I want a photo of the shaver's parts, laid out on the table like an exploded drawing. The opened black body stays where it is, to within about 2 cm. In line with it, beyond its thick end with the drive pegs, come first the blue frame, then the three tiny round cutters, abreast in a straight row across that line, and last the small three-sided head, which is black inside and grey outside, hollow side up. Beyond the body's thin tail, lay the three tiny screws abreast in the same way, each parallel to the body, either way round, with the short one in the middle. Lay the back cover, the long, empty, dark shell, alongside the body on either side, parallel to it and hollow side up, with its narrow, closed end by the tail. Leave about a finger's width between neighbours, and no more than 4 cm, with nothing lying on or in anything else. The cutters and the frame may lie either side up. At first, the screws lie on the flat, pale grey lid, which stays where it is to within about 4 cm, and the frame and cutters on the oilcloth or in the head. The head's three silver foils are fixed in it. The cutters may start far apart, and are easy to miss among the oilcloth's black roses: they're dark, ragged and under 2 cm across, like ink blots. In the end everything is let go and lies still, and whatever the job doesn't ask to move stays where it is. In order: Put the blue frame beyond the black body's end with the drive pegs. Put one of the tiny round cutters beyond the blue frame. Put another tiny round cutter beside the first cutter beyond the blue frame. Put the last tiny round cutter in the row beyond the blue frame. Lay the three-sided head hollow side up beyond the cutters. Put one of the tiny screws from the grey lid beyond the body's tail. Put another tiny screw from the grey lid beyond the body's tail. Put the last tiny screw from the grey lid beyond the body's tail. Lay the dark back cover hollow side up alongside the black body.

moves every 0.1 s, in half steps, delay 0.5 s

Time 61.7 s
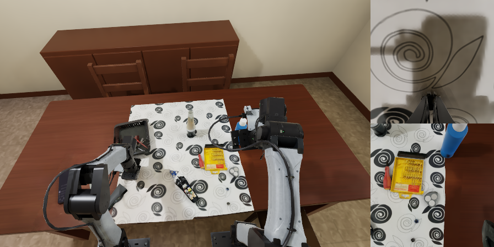C552 R552644340497586551600498509098 L433722338501600497512503599007

L607468542508496499500
L621484545504494498500
L623500545500490498500
L615506539498488500500
L590512533500488498500
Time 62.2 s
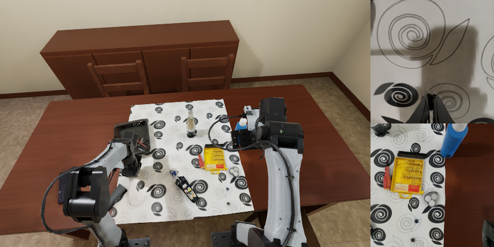C552 R552644340497586551600498509098 L437715339501600496513504599007

L570518529502488498500
L541520521502490498500
L525520518504492498500
L515510515504494496500
L511504511
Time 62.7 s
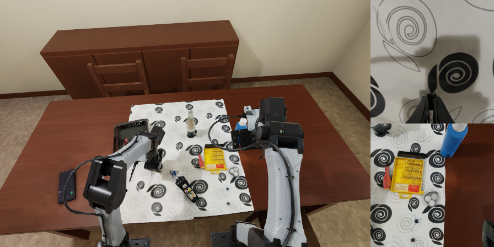C552 R552644340497586551600498509098 L461715346500600496516504599007

L508502505
L508504505
L508504503
L508506501
L506506500
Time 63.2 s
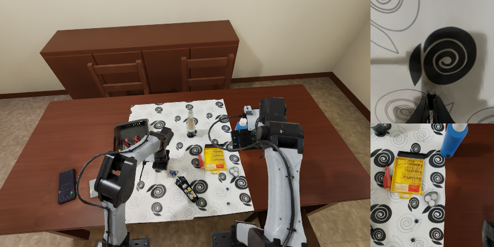C552 R552644340497586551600498509098 L467720348500600496512504599007

L506506498
L506506496
L504506496
L504504496
L504504498
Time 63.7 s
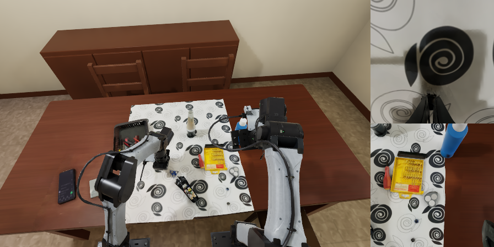C552 R552644340497586551600498509098 L467720349500600497512503599007

L506502498
L504500498
L504498500
hold
hold
hold
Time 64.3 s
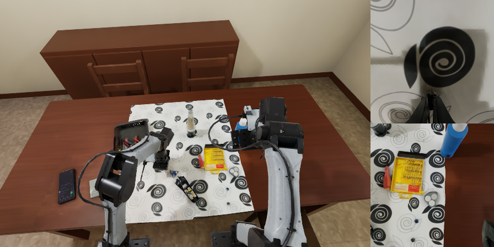C552 R552644340497586551600498509098 L467721349500600496511504599007

R500514500 L502498500502500500516
R498528498 L500498502502500500516
R497562490494500500500 L503476508504500500509
R493584481490500499500 L505454514506500498500
R488608473482500499500 L505418516508502499500
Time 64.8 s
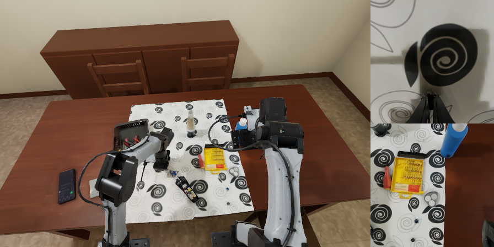C552 R552644340497586551600498509098 L467721349501600496511504599007

R484622471478502498500 L506386521512502497500
R486632467476504498460 L493360516514512499500
R489636465476504496460 L479342510516524503500
R489634465474504496460 L444332500519548511500
R487630465474506496466 L414330494521570520500
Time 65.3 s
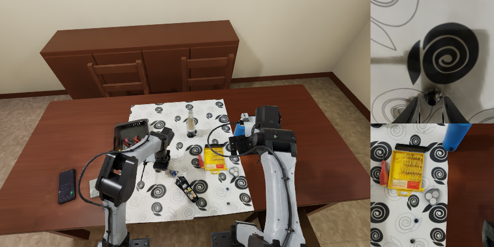C552 R551658338496588546599499510098 L467719348500600494511506599022

R489620465474506496478 L385328485524592526500
R489616465472506496494 L363328484528606530500
R489604465472506496500 L351330475534614533540
R489592463470506498500 L348332468536620533540
R489572465472506498500 L351350459536622533540
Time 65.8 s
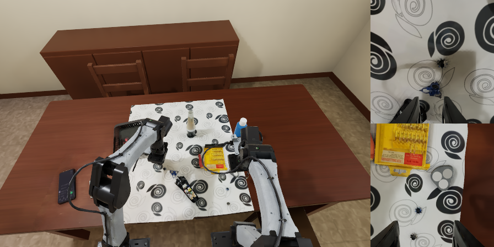C552 R548684333497595531599500511039 L464696345496600493524508597022

R488560467472506498500 L357370451534622533537
R490544473478504496500 L387408451528610528524
R492536477482504497500 L417442454520600522507
R495524484488504497500 L458474469513578515500
R497516486490504497500 L483490485509560509500
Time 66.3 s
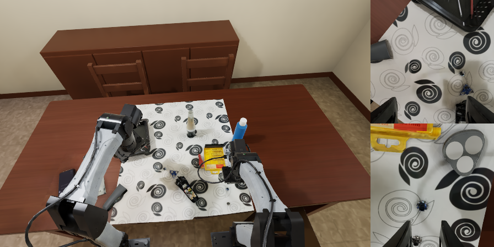C552 R545706325498599511600501509026 L435662338486597522579497562073

R499512490494502498500 L502494494506540504500
R499510492 L502490494506524502500
R501508492 L502488496506512502500
R501508492 L498488494506506502500
R501508492 L498488494506504502500
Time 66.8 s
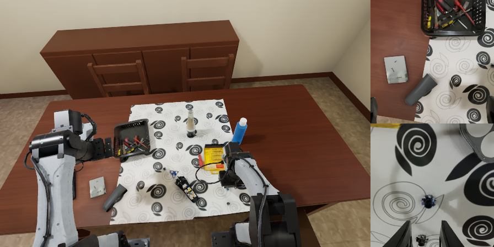C552 R544712322498600501600502507026 L415651331492591540598501518097

R501508492 L496488494506502502500
R500506494 L496490494
L498492496
hold
hold
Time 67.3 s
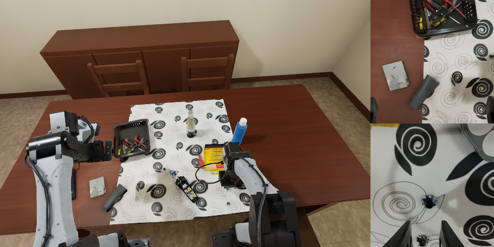C552 R544712322499600500600501507026 L416651331495591541600501508097

hold
hold
R502508502502500500500
R504516502504500500500
R505526508504500500500
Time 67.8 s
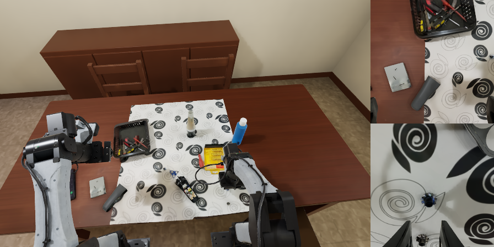C552 R544713321499600499600501506026 L416649330495590544600502508097

R507532515504500498500
R507526511
R506518500
R506510498
R506508498498500500500
R504506498
R504508498496500500500
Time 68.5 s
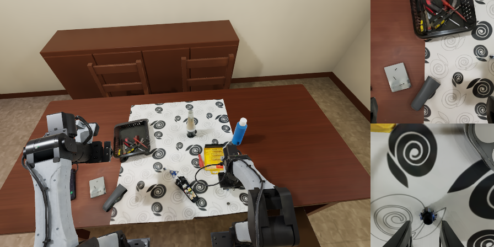C552 R544718323500600502600500506026 L416649330495590544600502508097

R504506498
R504506498496500500500
R504502500
R504500502
R504498504
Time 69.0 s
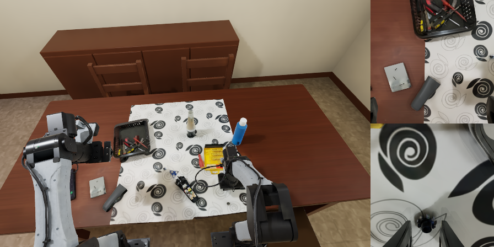C552 R544720322500600500600500506026 L416650330495590544600502508097

R504498504
R504498504
R502496504
R502496504
R502496504
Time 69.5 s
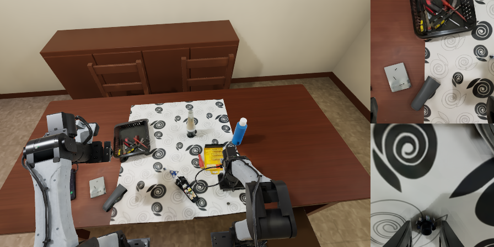C552 R544721321500600498600500507026 L416650330495590544600502508097

R502496504
R502496504
R502496504
R502496506
R502498504
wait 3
R500500500502500502480
R500500500500500502480
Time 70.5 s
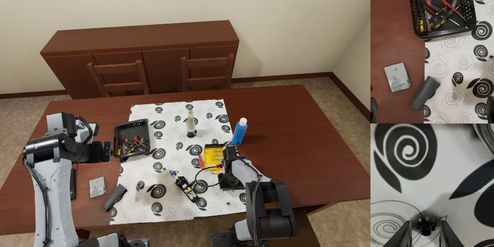C552 R544721322500600499600500507026 L416650330495590544600502508097

R498500498500500500493
hold
hold
hold
hold
hold
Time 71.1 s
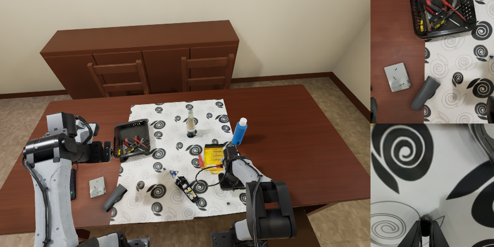C552 R544721322500600499600500507010 L416650330495590544600502508097

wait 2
R500480506504500500505
R499460512508500501500
R484440523510500501500
R470428532512500503500
R433450539508500503500
R404472545506502502500
R374494555500506502500
R359508556492510501500
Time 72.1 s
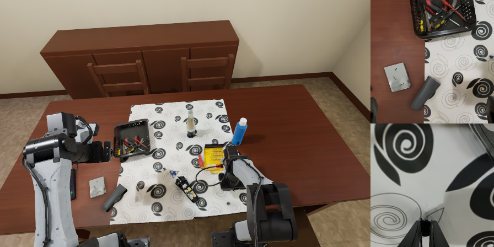C552 R544718322500600499600500507010 L416650330495590544600502508097

R351514561492512499500
R349514563494514500500
R347512563496514500500
R347508563496514500500
R351508561498512500500
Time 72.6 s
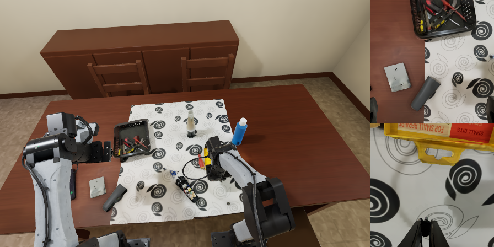C552 R524710332499600502599500512010 L416650330495590544600502508097

R355508559500510500500
R382522547500508500500
R407536537500506500500
R448546518496506500500
R471550508496504498500
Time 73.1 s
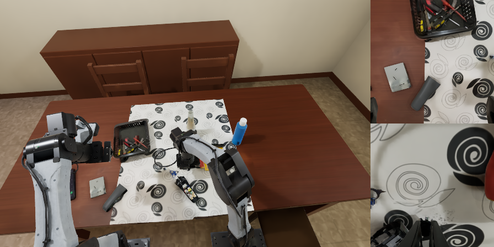C552 R495711345501600499599499510010 L416650330495590544600502508097

R486540501
R486530501
R486524499
R488522499
R490524495
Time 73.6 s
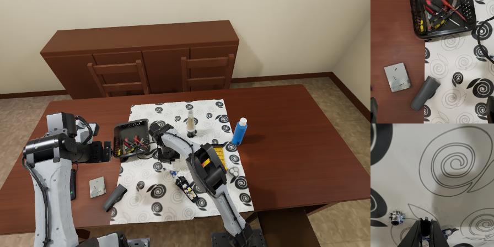C552 R476715353501600499600499507010 L416650330495590544600502508097

R490526495
R492528493
R492528493
R495528492
R495528492
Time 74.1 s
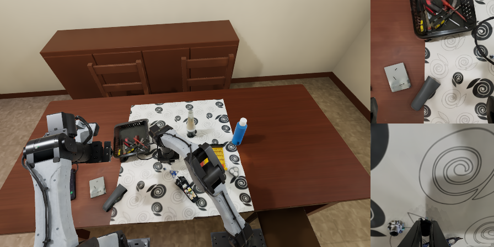C552 R475717354500600500600500507010 L416650330495590544600502508097

R495526492
R495528490
R495522492
R498512494
R500506496
hold
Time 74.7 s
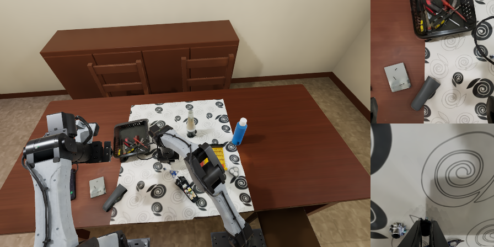C552 R474718354500600500600500507010 L416650330495590544600502508097

hold
hold
hold
hold
hold
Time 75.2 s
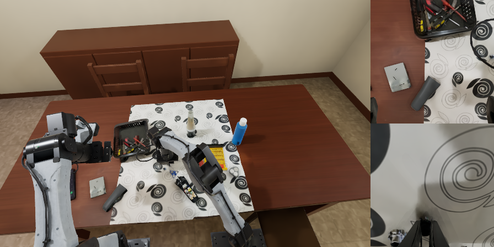C552 R474720353501600499600499507010 L416650330495590544600502508097

hold
R500500500500500500514
R500500500500500500513
R500500500500500500507
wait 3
R496474506502500502500
R491450511506500504500
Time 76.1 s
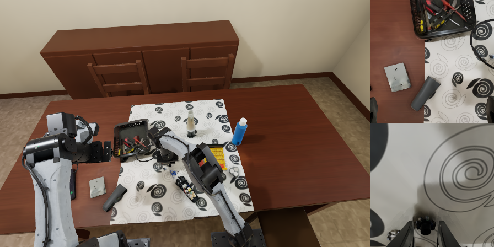C552 R474720353501600498600499507022 L416650330495590544600502508097

R497420508508500507500
R502400504509500509500
R531398484509500509500
R554394472513500511500
R592420447509500509500
R613454434508500507500
R634478428504500502500
R636484424502498500500
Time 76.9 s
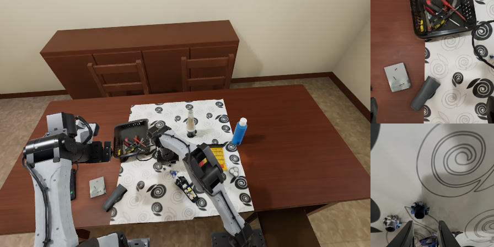C552 R476715350503600496600497507022 L416650330495590544600502508097

R632478426506496502500
R628474429508494505500
R628474429510494505500
R628478429510494505500
R624494429510492505500
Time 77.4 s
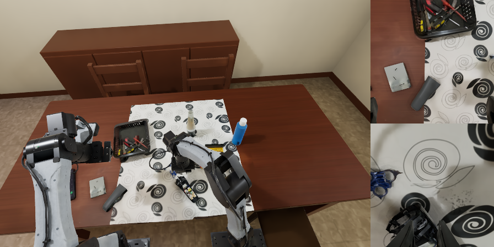C552 R499710333503600495600497505022 L416650330495590544600502508097

R620508431508490503500
R601518439506488500500
R582520452506486500500
R552512474506486500500
R531504488506486500500
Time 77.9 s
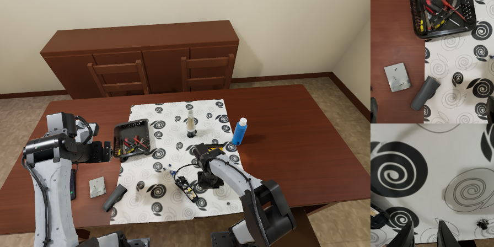C552 R527709316501600496600499502022 L416650330495590544600502508097

R516496501508488501500
R510494505508492501500
R508492507508496501500
R506492506506498500500
R506492506506498500500
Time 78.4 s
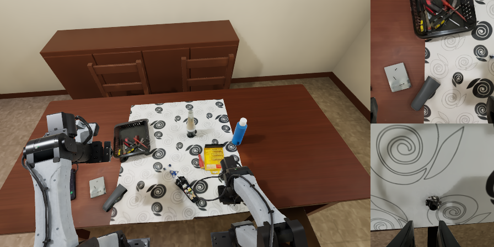C552 R542714305500600496600500504022 L416650330495590544600502508097

R506492506506498500500
R504492504506498500500
R502494504
R502496502
hold
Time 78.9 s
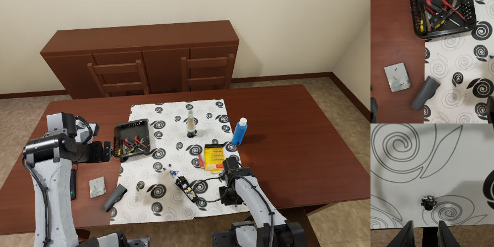C552 R542714305500600496600500506022 L416650330495590544600502508097

hold
hold
hold
R500506498504502500515
R498514498506502500515
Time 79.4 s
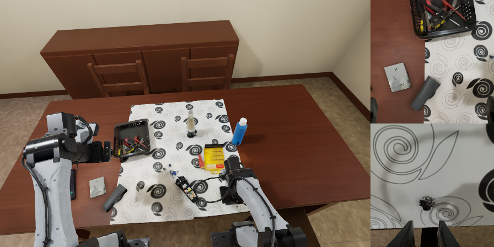C552 R543713306499600499600501507022 L416650330495590544600502508097

R498528502508502501507
R498538506506502500500
R498532502502500500495
R498526494496500498495
R499520490492500497491
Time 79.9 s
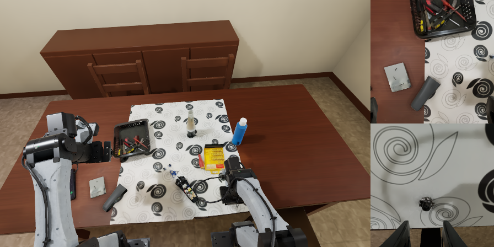C552 R543713306499600501600501507036 L416650330495590544600502508097

R499516488492502497493
R501516488490502497500
R501516488490502497500
R501516488490502497500
R501514490492502497500
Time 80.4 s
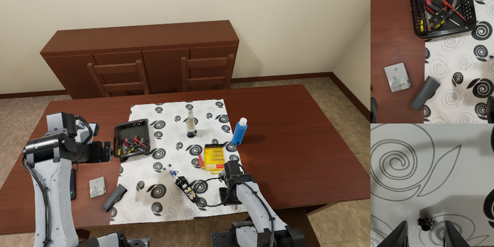C552 R543718307499600506600501507030 L416650330495590544600502508097

R501512490492502497500
R501512492494502498500
R500510494
R500508494
R501508492
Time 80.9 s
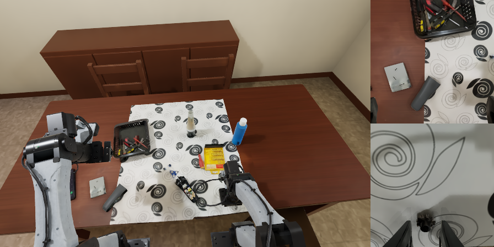C552 R543719306499600501600501507026 L416650330495590544600502508097

R500508494
R500508494
R500504496
hold
hold
hold
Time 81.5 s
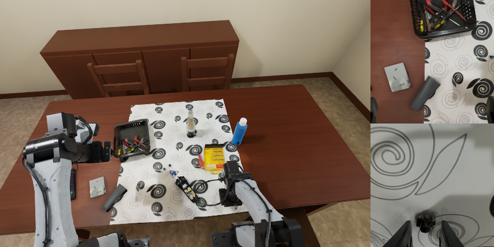C552 R543720306499600500600501507026 L416650330495590544600502508097

hold
R500500500500500500480
R500500500500500500481
R500500500500500500493
hold
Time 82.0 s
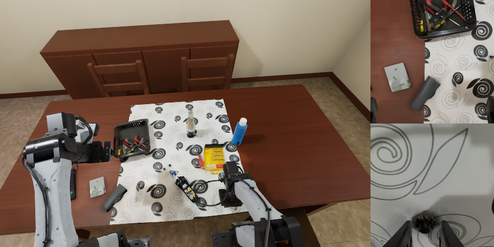C552 R543721305500600499600500506026 L416650330495590544600502508097

hold
hold
hold
hold
hold
